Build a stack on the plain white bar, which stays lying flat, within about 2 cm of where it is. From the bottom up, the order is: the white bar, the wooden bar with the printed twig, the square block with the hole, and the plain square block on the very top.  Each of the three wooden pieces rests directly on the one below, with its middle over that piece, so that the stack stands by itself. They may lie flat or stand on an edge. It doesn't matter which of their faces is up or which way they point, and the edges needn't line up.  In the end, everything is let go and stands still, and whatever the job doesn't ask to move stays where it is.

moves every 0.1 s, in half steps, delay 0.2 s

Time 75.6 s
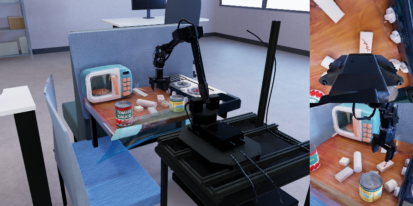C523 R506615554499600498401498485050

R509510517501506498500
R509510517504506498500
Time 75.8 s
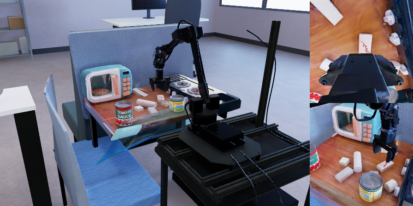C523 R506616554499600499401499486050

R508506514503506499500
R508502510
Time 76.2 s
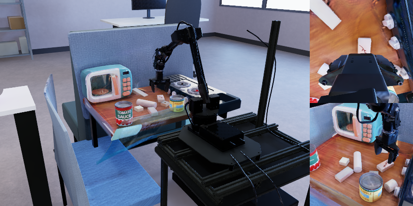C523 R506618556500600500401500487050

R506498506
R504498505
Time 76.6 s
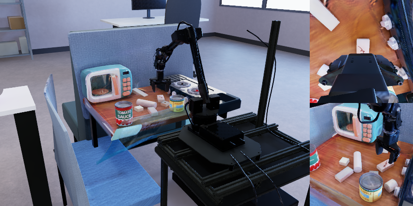C523 R507617557500600500401500488050

hold
R504516498
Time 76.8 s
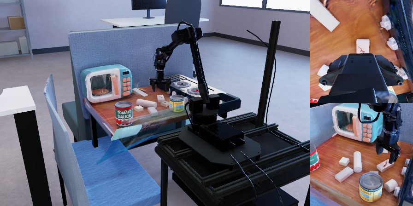C523 R507617557500600500401500489050

R505528496
R506528497
R505526496
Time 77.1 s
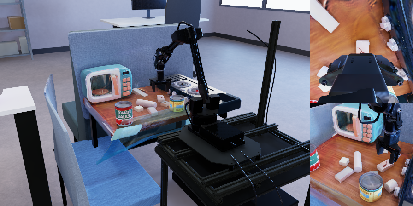C523 R507619558499600502401499489050

R501522498
R502520497
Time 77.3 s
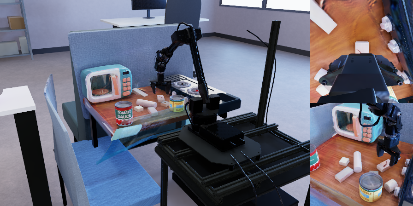C523 R508621558499600502401499489050

R502518497
R499518497
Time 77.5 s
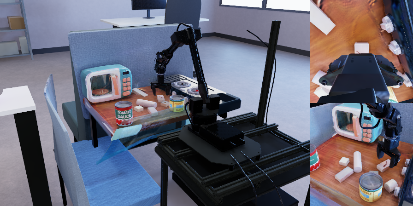C523 R508623558499600502401499489050

R499518497
R499516497
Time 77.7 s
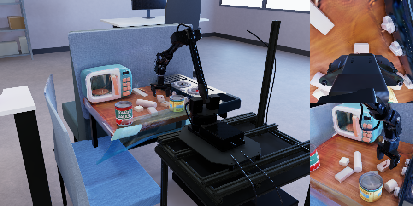C523 R508624558499600502401499489050

R500508496
R500506496
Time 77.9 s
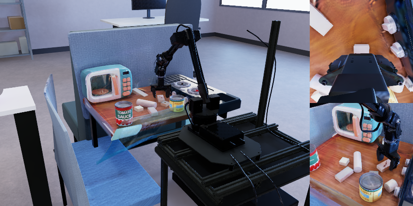C523 R508626558499600502401499490050

R500504496
R499502497
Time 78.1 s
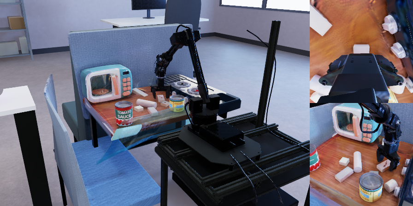C523 R508626558499600502401500490050

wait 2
R499502497500500500460
R499502497500500500460
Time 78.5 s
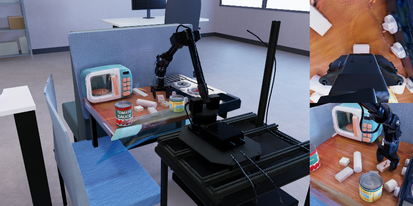C523 R508626558499600502401500490050

R499502497498500499465
R500500500500500500472
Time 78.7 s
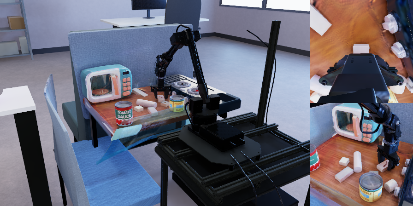C523 R508627558499600501401500490032

R500500500500500500472
R500500500500500500472
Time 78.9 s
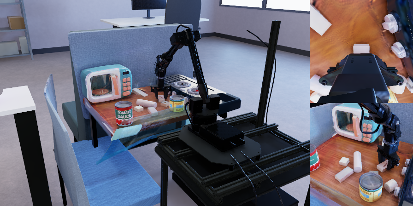C523 R508627558499600501401500490029

R500466500
R498432499500498500490
R495436481500492500490
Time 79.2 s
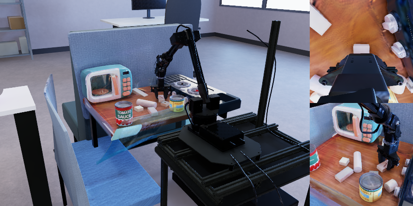C523 R508627558500600501401500490029

R489442472506488501490
R485458451504488500490
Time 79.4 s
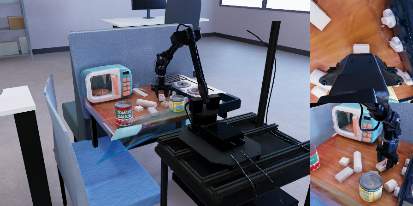C523 R508620556500600500401500489029

R479472434500488500490
R476474439502488501490
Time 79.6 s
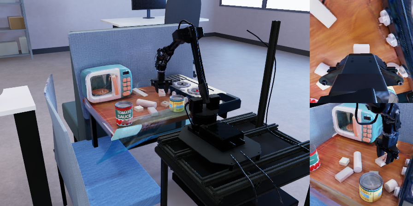C523 R508618553499600501401500488029

R477480437503488499490
R477484433504490500490
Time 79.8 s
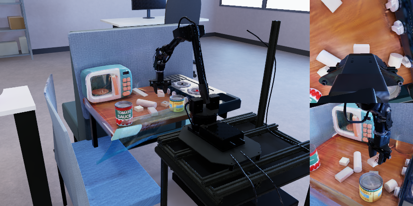C523 R506616546500600499401500483029

R478488438503490502490
R477492440503490502490
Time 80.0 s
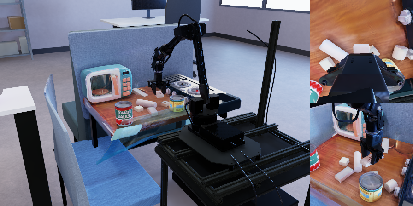C523 R505615540501600499402500481029

R476496435503492502490
R478498436502490501490
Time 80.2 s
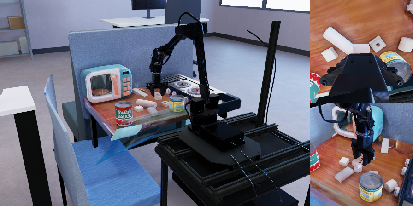C523 R503615533501600499403500477029

R481504449502488501490
R484512460502488501490
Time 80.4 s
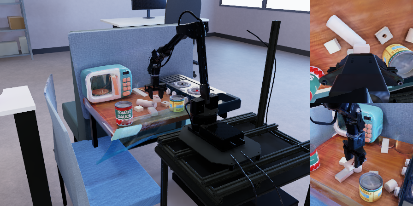C523 R500615525501600499403500474029

R488508470503492502490
R490512485
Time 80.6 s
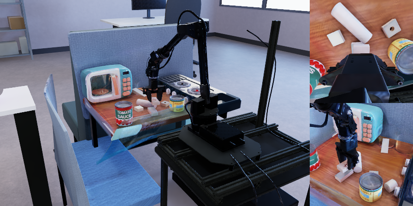C523 R500616522501600499404500472029

R495514497
R498516499
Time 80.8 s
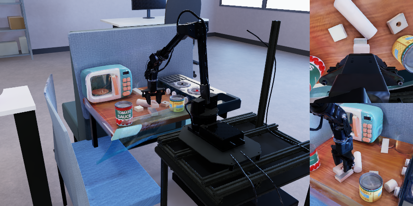C523 R499618520500600499405500470029

R499514497
R499516497
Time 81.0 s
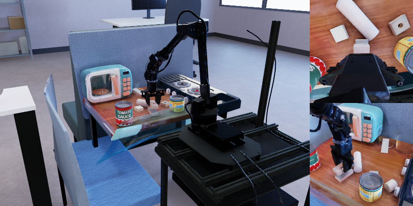C523 R498619520498600502405499469029

R499516497
R498516499
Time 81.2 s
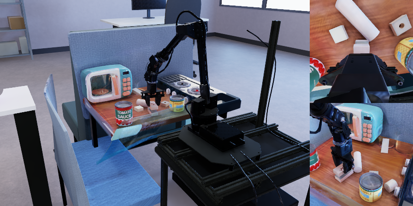C523 R498620520499600502405499469029

R499512497
R499506497
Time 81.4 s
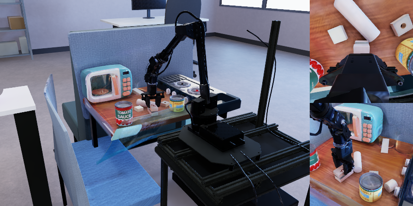C523 R498622520499600502405499469029

hold
hold
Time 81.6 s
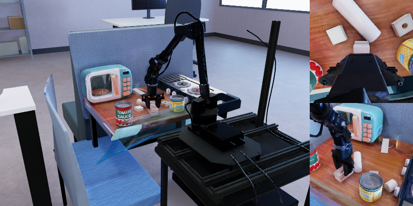C523 R498623520499600501405499469029

hold
R498500499500500500522
R498500499500500500522
R498500499500500500517
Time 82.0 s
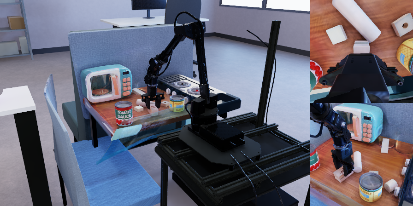C523 R498623520499600501405499469032

hold
hold
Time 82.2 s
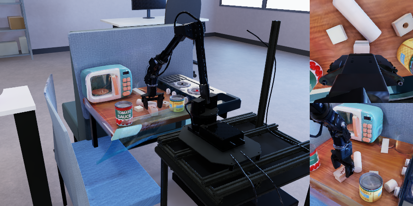C523 R498623520499600501405499469049

hold
hold
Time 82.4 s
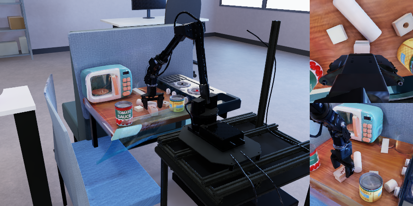C523 R498623520499600501405499469049

R500478500500490500500
R500456500500482500500
R502464504500472500500
R499476509503466502500
